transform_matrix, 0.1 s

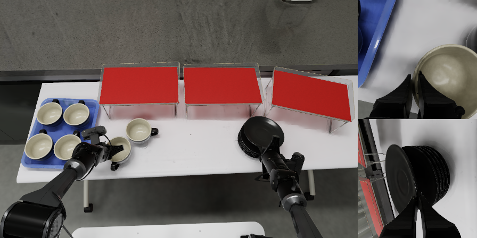R 314 -355 125, 70 -14 -70, -68 14 -72, 4. L 339 238 60, 36 3 -93, 25 -97 6, 7. Camera 1 0 936, 48 -5 -88, -4 -100 3
right matrix: -0.202 -0.684 0.701 0.314 -0.979 0.142 -0.144 -0.355 -0.001 -0.716 -0.698 0.125; gripper: 0.004
left matrix: 0.899 0.248 0.360 0.339 0.253 -0.967 0.034 0.238 0.357 0.060 -0.932 0.060; gripper: 0.007

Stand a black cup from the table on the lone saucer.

right matrix: -0.143 -0.645 0.751 0.301 -0.990 0.093 -0.108 -0.335 0.000 -0.758 -0.652 0.128; gripper: 0.000
left matrix: 0.900 0.247 0.358 0.339 0.251 -0.967 0.034 0.238 0.355 0.059 -0.933 0.060; gripper: 0.000
